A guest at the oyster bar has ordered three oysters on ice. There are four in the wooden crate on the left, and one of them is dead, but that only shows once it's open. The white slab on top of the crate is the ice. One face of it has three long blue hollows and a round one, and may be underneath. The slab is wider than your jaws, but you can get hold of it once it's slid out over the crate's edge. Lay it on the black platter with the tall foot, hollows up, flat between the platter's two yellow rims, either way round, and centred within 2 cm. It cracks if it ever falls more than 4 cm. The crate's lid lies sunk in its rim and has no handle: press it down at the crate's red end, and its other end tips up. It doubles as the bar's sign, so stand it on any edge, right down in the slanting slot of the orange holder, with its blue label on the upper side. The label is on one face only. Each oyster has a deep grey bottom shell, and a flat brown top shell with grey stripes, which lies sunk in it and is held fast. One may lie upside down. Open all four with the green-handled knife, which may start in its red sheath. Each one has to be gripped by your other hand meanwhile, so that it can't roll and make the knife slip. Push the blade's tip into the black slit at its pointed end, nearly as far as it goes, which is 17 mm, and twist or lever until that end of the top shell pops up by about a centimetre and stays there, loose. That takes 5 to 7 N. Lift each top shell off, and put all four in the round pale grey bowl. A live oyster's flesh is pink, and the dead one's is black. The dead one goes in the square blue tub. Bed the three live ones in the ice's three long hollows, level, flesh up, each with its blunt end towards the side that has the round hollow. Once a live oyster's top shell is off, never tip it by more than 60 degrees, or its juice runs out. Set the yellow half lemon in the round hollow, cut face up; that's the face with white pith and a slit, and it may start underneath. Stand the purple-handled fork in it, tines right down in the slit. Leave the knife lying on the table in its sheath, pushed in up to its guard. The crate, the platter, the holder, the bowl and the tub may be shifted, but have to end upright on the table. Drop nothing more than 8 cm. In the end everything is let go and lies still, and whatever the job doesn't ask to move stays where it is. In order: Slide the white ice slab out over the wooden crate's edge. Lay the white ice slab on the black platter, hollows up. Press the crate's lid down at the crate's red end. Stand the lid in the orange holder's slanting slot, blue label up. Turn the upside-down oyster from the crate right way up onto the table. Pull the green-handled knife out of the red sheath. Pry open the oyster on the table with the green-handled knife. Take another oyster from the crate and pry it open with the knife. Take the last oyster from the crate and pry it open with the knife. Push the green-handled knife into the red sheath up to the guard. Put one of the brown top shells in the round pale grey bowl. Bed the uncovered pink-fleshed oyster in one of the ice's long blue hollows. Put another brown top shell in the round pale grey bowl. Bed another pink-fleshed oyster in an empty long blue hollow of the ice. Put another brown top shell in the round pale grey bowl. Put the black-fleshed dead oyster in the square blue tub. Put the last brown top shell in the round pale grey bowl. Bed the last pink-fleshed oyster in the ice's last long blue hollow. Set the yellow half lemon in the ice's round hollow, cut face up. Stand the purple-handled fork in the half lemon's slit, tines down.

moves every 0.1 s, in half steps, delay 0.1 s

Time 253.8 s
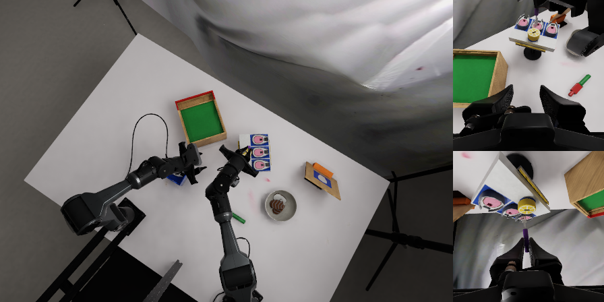C580 R526751299550556565421498562008 L480764288560577522533502406051

R496508498510506513493
R496510498513508513493
R497504499511506510493
R497500499506502506493
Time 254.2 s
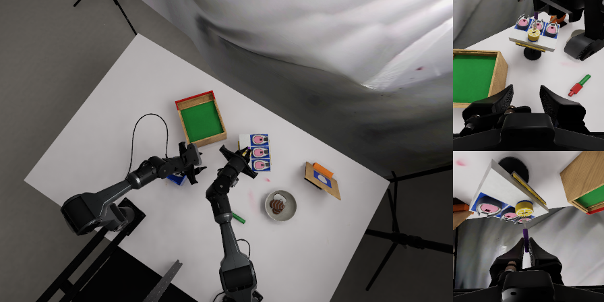C580 R526753298549556567424489565008 L480764288560577522533502406051

hold
hold
hold
hold
